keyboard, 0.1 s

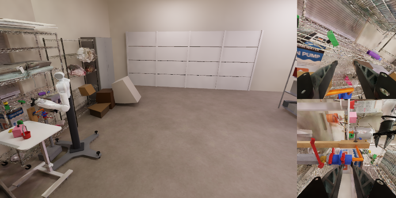R -1589 1066 2275, -47 0 -88, -1 -100 0, 23. L -1664 834 2072, -82 20 54, 41 -47 78, 50. Camera 1026, 0 35 94, 100 0 0

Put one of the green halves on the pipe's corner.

L> a11 r4 s5 i3 q2 l2
